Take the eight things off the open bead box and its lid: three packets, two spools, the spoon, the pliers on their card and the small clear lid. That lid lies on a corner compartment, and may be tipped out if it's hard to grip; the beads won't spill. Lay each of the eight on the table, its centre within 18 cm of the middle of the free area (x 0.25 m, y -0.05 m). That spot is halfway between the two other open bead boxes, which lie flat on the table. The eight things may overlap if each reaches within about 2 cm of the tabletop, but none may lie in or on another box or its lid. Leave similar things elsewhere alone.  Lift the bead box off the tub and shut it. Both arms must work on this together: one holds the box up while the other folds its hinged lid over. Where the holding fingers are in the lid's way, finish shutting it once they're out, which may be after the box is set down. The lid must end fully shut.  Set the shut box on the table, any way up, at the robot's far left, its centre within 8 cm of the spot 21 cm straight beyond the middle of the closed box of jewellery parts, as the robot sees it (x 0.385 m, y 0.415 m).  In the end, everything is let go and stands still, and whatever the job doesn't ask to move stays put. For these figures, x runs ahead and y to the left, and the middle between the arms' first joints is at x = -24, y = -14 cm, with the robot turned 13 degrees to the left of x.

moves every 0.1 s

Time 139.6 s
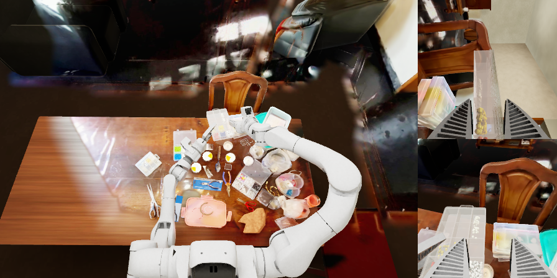C565 R543771407482575563597503524068e614680295 L514794410558501582502400500051e442782259

R506498497
R506499497
R506498497
R505499498
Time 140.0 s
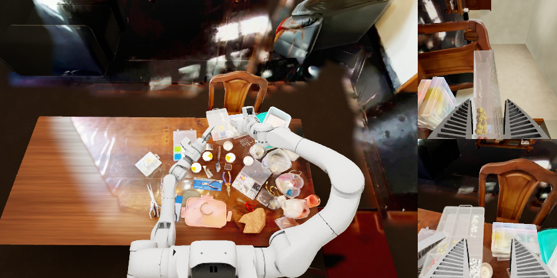C565 R545769406482575563597503524068e615680294 L514794411557501582501400500051e442782259

R503501499
R503502500
R503502500
R503502500
R503502500
R502501500
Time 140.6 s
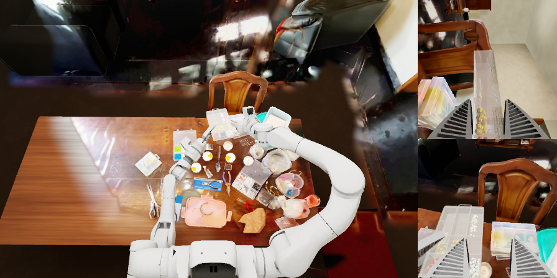C565 R545769406482575563597503524068e615679294 L514794411558501582501400500051e442782260

hold
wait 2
L486502501499501507490
L471504503498501515490
L475499503500501512490
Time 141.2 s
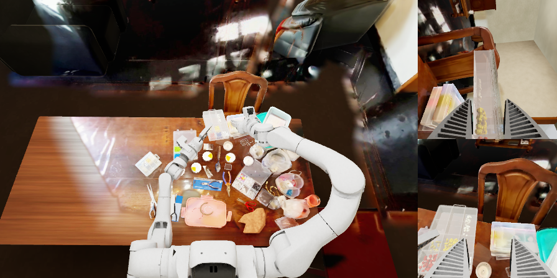C565 R545770406482575563597503524068e615679294 L507796411557509581513401502050e438781260

L476499502500502511490
L469503502499503515490
L474499503500502512490
L475499503499502512490
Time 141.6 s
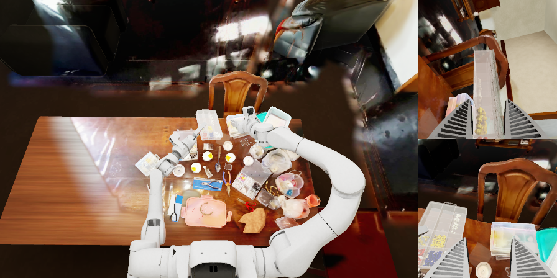C565 R545770406482575563597503524068e615679294 L497797412557521579530405503050e431779262

L469502503498502516490
L475499503500501512490
L476499503500502512490
L469503503499502516490
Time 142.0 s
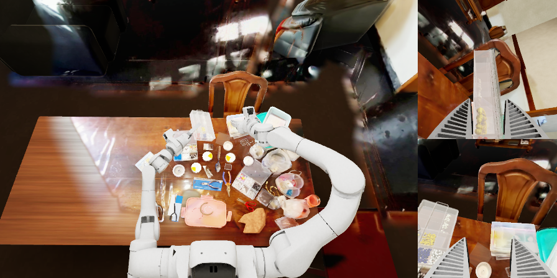C565 R545770406482575563597503524068e615679294 L487799413554533578548412504050e424776265

L473499504500501512490
L474500503499502512490
L467504503498502516490
L473500504500501512490
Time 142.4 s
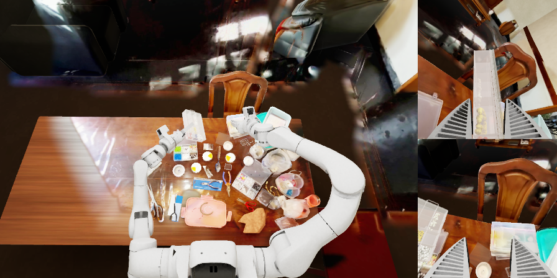C565 R545770406482575563597503524068e615679294 L476800414548544576563422505050e418771269

L473500503500502512490
L467504503498502516490
L473503503499501513490
L473502504499502513490
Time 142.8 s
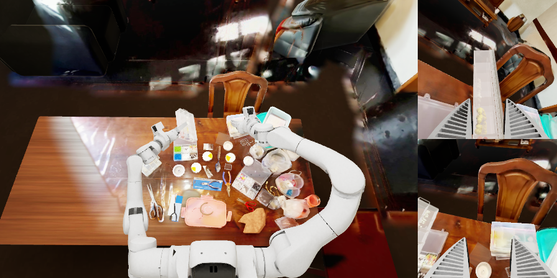C565 R545770406482575563597503524068e615679294 L466801415542553574576435504050e413766273

L467506503498503516490
L470503504499501513490
L471504503499501512490
L467507503498502515490
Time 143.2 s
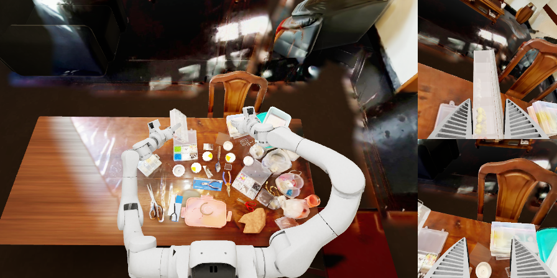C565 R545770406482575563597503524068e615679294 L454803416533561572586450503050e408760277

L468505504499501513490
L468505504499501512490
L466509503499502514490e484478506
L465508504499501514490e483477506
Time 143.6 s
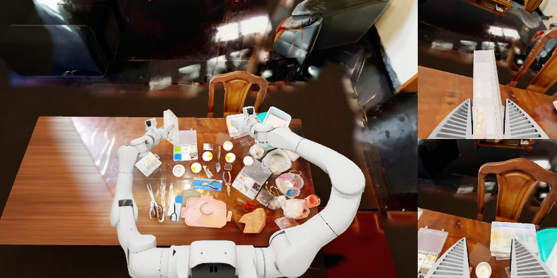C565 R545770406482575563597503524068e615679294 L443807417523568569594466501050e403753280

L460506506500500512490
L459509506500500512490
L460511505499501512490
L474506504499500507490
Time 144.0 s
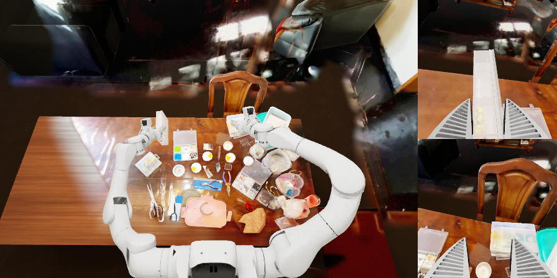C565 R545770406482575563597503524068e615679294 L430812419514572568598481500050e399746282

L473505505500500507490
L469512504500501509490
L465512505500500509490
L474507504500500506490
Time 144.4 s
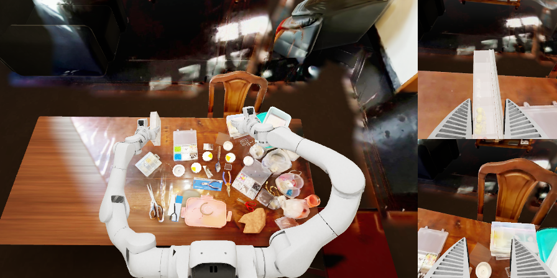C565 R545770406482575563597503524068e615679294 L419817420507574567600492499050e398743283

L484509503500500504490
L488513503500500503490
L491514502
L492510502501500502490
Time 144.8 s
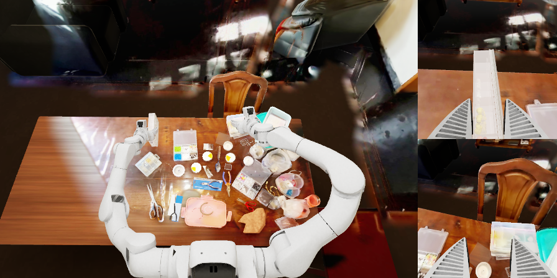C565 R545770406482575563597503524068e615679294 L416822421505574567600495499050e398742284

L493508501
L494509500
L494508500499499502490
L495506500
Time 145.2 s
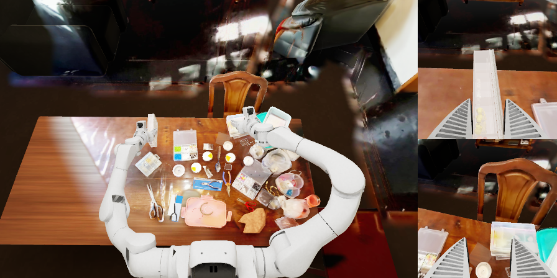C565 R545770406482575563597503524068e615679294 L414825421503574567600496499050e398743284

L497505501
L496506500
L497504501
L497502501
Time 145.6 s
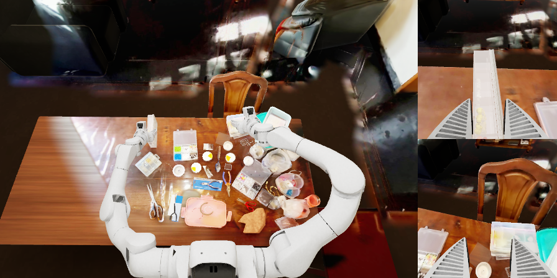C565 R545770406482575563597503524068e615679294 L413827421503574567600496499050e398743284

L498501501
hold
hold
hold
hold
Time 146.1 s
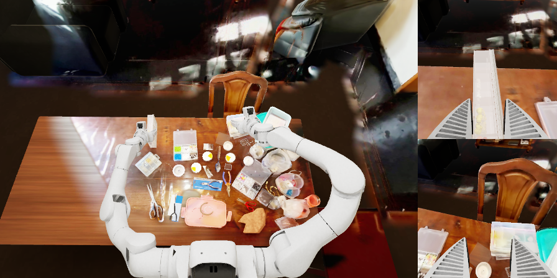C565 R545770406482575563597503524068e615679294 L413827421503574567600497500050e398743284

hold
hold
L500502500
L500504500
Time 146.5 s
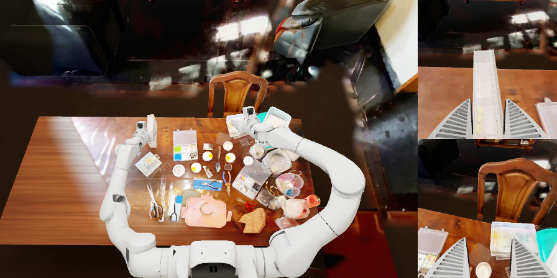C565 R545770406482575563597503524068e615679294 L413827421503574567600497499050e399743284

L500506499
L500506499
L500507499
L500507499
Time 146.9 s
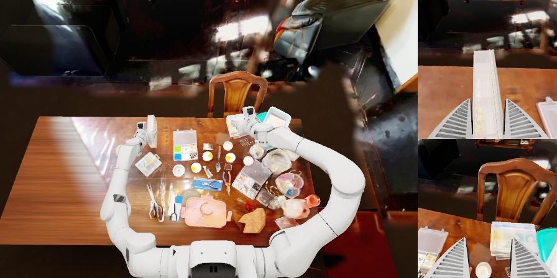C565 R545770406482575563597503524068e615679294 L413829421503574567600497499050e399743285

L500507499
L500507499
L500507498
L500508498
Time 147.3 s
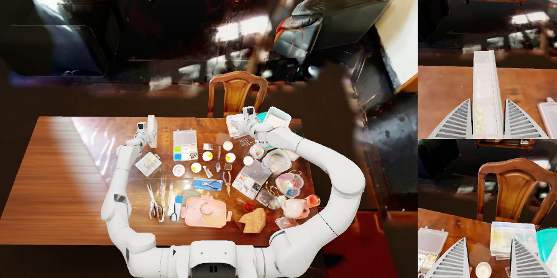C565 R545770406482575563597503524068e615679294 L413830422503573568600497500050e399744285

L500508497499501501526
L500500500500500500526
L500500500500500500517
hold
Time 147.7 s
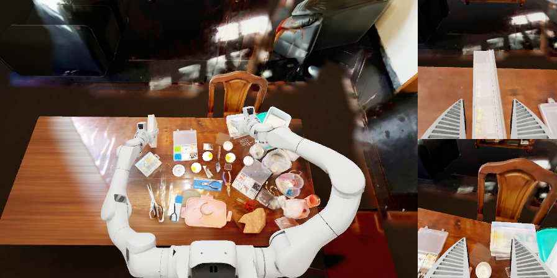C565 R545770406482575563597503524068e615679294 L413830422503573568600497499073e399744284

hold
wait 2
L500490491
L500478483
L497472476
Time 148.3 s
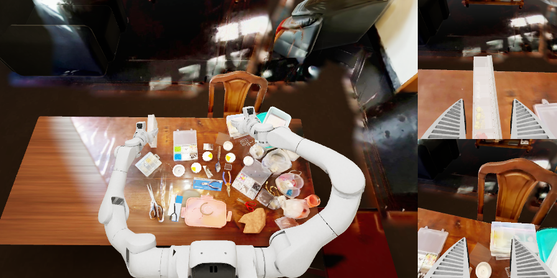C565 R545770406482575563597503524068e615679294 L413823419503572569600497499073e397743281

L498471474
L498466474
L498462474
L498479483
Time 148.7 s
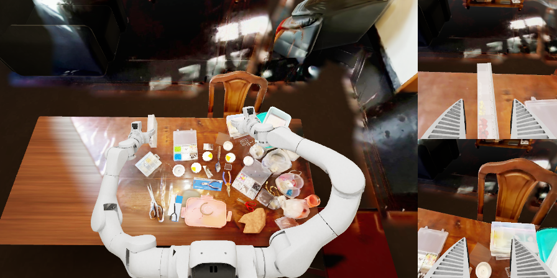C565 R545770406482575563597503524068e615679294 L412808411503573569600497499073e392742274

L499497492
L500503496
L500502497
L500502497
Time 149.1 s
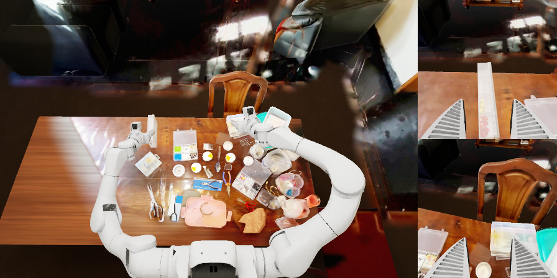C565 R545770406482575563597503524068e615679294 L412807410503573568600497499073e391742273

L500502497
hold
hold
hold
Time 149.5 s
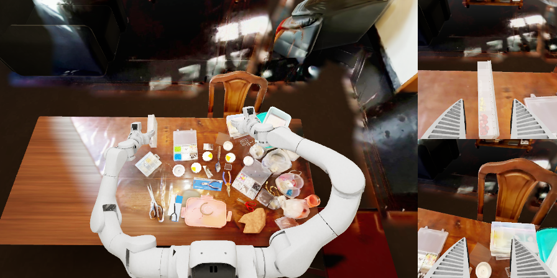C565 R545770406482575563597503524068e615679294 L412808410503573568600497499073e391742273

hold
hold
hold
hold
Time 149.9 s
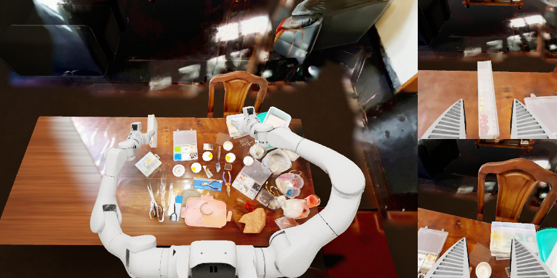C565 R545770406482575563597503524068e615679294 L412808410503573568600497499073e391742273

hold
hold
hold
hold
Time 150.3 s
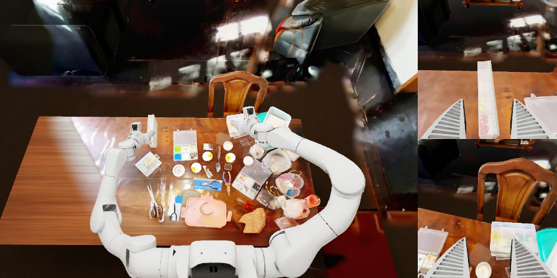C565 R545770406482575563597503524068e615679294 L412808410503573568600497499073e391742273

hold
hold
hold
hold
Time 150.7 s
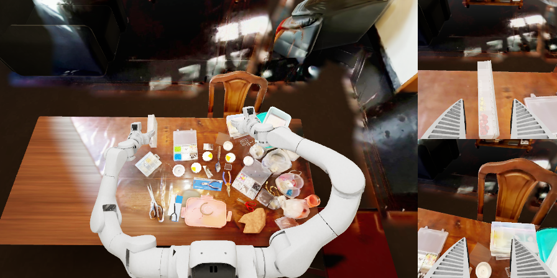C565 R545770406482575563597503524068e615679294 L412808410503573568600497499073e391742273

done
